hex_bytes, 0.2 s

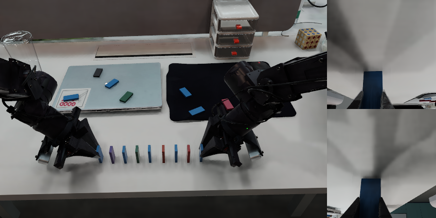R 83 485 384, -58 81 -1, 1 -1 -100, 20. L -175 483 385, 59 80 1, -1 0 100, 19. Camera 520, -2 68 74, 100 3 0

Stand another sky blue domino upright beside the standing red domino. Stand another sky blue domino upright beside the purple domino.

800800800800800800FFF8037E780F81C7FF7EBFFF
